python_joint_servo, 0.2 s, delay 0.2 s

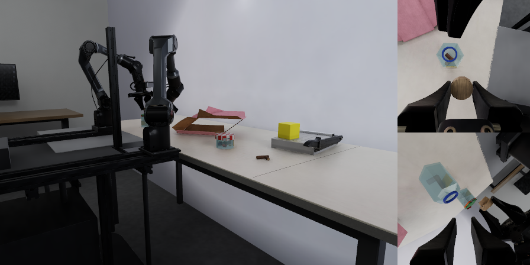R joints 48 105 -51 -72 -37 -91, 217 105 136, 9 86 -51, -69 42 59, 22. L joints -6 69 -38 -24 60 86, 185 199 139, 5 -34 -94, -99 -15 0, 33. Camera -471 -1174 271, 58 79 -18, 80 -60 -1
right.servo_j([0.829, 1.830, -0.887, -1.262, -0.645, -1.580])
right.gripper.move(0.022)
left.servo_j([-0.098, 1.208, -0.671, -0.413, 1.047, 1.505])
left.gripper.move(0.033)

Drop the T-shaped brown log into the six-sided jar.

right.servo_j([0.787, 1.775, -0.838, -1.292, -0.638, -1.498])
left.gripper.move(0.000)
